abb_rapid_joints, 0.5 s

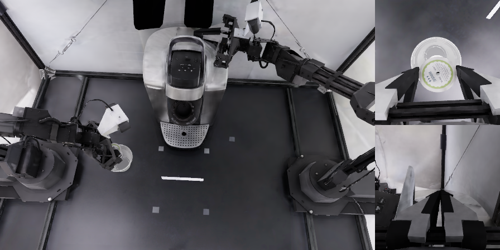R joints -50 3 15 -64 -47 58, 307 -27 373, 15 99 8, 99 -15 2, 0. L joints 3 -26 47 12 55 -41, 46 217 147, 18 -23 -96, -78 -63 1, 49. Camera -209 -9 878, 44 0 -90, 4 -100 2
T_ROB_R: MoveAbsJ [-49.9,3.1,14.8,-64.0,-46.5,58.3], vmax, fine, tool0;
T_ROB_R: g_MoveTo 0.0;
T_ROB_L: MoveAbsJ [3.2,-26.0,47.2,11.7,54.7,-41.2], vmax, fine, tool0;
T_ROB_L: g_MoveTo 49.3;

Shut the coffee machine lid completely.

T_ROB_R: MoveAbsJ [-50.2,3.5,15.0,-63.6,-46.5,58.6], vmax, fine, tool0;
T_ROB_L: MoveAbsJ [3.2,-24.0,47.6,11.4,54.7,-41.6], vmax, fine, tool0;
T_ROB_L: g_MoveTo 44.0;
